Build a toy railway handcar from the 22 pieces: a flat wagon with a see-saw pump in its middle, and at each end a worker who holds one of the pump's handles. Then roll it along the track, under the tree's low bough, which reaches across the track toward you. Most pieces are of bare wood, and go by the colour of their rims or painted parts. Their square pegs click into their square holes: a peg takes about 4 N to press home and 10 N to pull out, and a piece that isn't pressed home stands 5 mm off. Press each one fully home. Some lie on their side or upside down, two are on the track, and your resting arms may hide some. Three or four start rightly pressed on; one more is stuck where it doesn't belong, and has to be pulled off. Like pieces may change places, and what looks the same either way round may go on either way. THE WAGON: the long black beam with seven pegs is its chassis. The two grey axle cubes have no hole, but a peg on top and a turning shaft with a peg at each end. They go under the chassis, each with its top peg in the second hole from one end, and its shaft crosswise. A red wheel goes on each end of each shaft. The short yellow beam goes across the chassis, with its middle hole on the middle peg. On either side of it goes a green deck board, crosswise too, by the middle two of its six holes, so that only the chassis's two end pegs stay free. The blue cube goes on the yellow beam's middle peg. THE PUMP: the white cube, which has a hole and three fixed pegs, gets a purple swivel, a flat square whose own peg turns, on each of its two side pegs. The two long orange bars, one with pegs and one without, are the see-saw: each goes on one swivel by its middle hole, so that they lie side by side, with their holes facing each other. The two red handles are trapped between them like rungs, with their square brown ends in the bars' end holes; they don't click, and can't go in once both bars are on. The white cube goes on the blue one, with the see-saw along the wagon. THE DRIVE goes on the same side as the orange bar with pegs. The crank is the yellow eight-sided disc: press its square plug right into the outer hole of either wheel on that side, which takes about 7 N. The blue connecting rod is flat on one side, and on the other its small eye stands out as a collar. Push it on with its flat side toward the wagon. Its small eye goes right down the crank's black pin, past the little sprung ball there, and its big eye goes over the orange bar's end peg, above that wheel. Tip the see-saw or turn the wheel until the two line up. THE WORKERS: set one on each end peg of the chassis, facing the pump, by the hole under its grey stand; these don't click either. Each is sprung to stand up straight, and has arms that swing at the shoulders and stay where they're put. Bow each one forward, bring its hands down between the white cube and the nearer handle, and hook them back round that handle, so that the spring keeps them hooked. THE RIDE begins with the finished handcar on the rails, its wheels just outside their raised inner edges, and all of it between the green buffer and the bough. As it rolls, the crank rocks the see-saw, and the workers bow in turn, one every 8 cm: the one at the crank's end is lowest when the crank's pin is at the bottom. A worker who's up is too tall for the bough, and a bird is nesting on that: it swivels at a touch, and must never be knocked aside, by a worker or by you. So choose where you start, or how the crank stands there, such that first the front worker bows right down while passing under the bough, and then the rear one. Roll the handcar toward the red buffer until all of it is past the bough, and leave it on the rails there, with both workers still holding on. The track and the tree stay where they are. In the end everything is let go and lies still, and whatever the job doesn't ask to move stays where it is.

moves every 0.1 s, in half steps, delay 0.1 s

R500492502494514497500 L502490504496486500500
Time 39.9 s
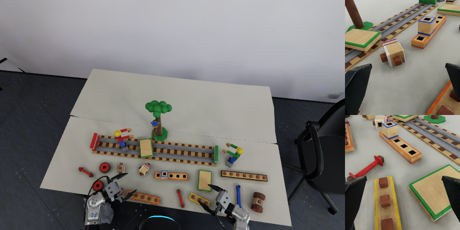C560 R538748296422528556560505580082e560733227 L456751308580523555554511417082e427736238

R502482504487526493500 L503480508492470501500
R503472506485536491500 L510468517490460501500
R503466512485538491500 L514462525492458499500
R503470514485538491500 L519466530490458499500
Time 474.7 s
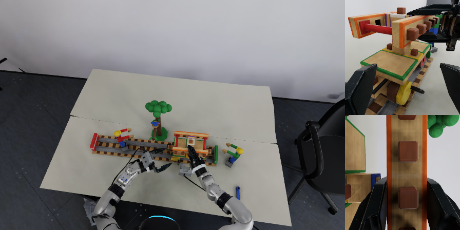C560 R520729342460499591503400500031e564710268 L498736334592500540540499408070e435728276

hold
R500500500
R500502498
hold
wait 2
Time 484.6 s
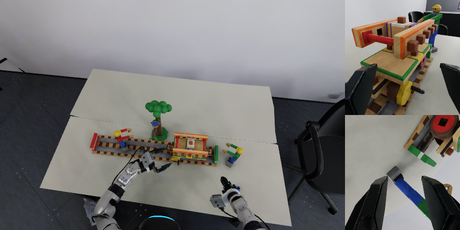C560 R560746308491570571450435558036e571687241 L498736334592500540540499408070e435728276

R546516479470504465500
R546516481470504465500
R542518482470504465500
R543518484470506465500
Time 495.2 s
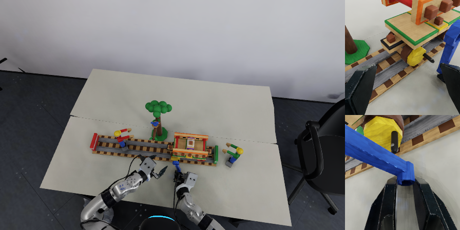C560 R509761324482544588581557488015e550740252 L490741329566535567571499430070e425722272

R490486503505498506490
R488486501505498506490
R488486501505498506490
R488486501504498504490
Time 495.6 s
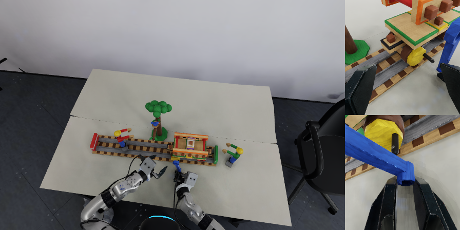C560 R510761324482544588581557488015e550740252 L490741329566535567571499430070e425722272

R488488501
R488488501504498504490
R488488501504498504490
R488486501504498504490
R488486501504498504490
R488486501504498504490
R486482503505498506490
R482478506505498508490
R481476508505498508490
R481474510505498508490
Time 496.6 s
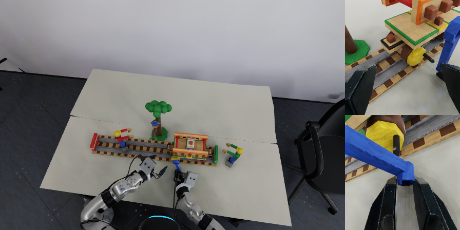C560 R509760325482543589581558488015e550741252 L490741329566535567571499430070e425722272

R484480506505498508490
R486484503503498506490
R488488501503498506490
R488488501503498506490
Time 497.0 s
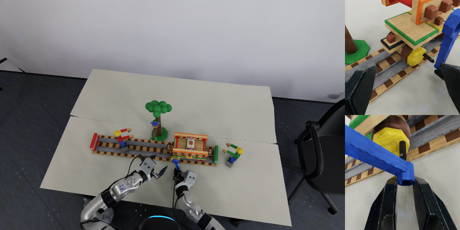C560 R509759325482542589580559489015e549741253 L490741329566535567571499430070e425722272

R488488501503498506490
R488488499503498506490
R488488499503498506490
R488488499503498506490
R486488499503498506490
R488488499503498506490
R490490501
R492492501
R492492501
R492492501
R492492501
R492492501
R492492501
R494492501
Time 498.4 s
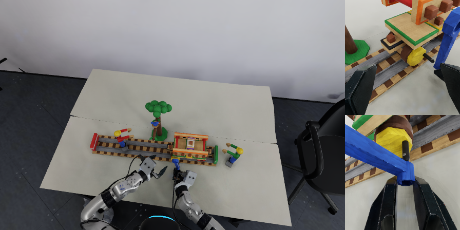C560 R508758325481541589579560489015e549741253 L490741329566535567571499430070e425722272

R496494500
R496496500
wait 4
R500500498
R502502498500498498490
R502504498
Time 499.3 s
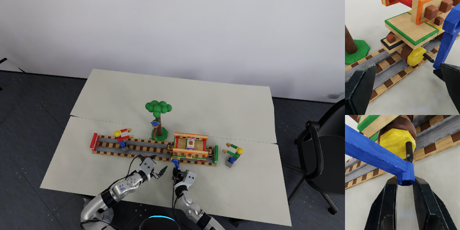C560 R507758326480540589579561490015e549741254 L490741329566535567571499430070e425722272

R504506498
R502504498
R502504498
R504504498
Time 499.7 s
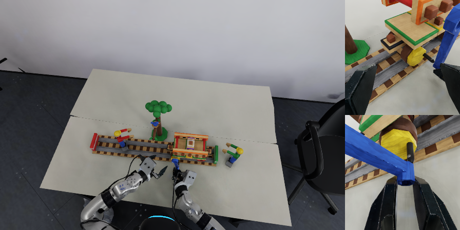C560 R507758326480540589579560490015e549741253 L490741329566535567571499430070e425722272

R504504498
R502504498
R502506498
R502504498
R502506498
R502506498
R502506498
R502506498
R504508498
R506508497496500496490
R506508497
R504506500
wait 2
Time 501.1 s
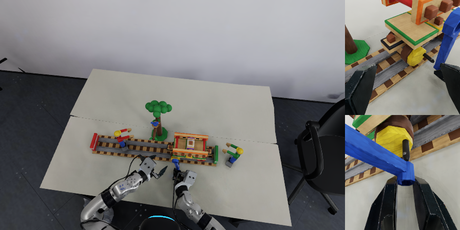C560 R508759325480542589580559489015e549740254 L490741329566535567571499430070e425722272

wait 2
R502500504500500500508
R505500508
R505500512
R505498514
R503498514
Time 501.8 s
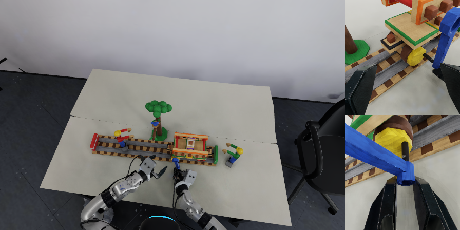C560 R508759327480542588580559489015e549740254 L490741329566535567571499430070e425722272

R503498514
R503498514
R501498512
R503498510
